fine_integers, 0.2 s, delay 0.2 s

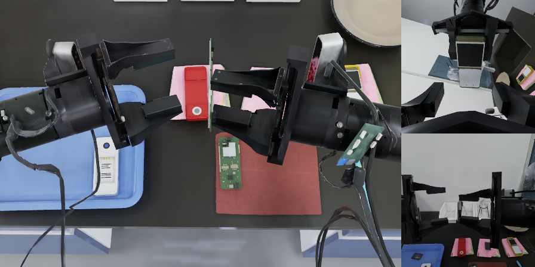R 217 -23 429, 26 96 -7, 29 -1 96, 41. L 245 41 422, 35 -93 -6, -28 -5 -96, 71. Camera 5 -2 854, 38 1 -93, 0 -100 -1
21707,-2265,42882,-6193,-22038,-21340,4085,24516,4105,42178,-7038,21298,-21173,7098

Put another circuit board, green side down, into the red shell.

21706,-2264,42882,-6193,-22038,-21339,0,24746,1730,42005,-6605,21919,-21439,7246
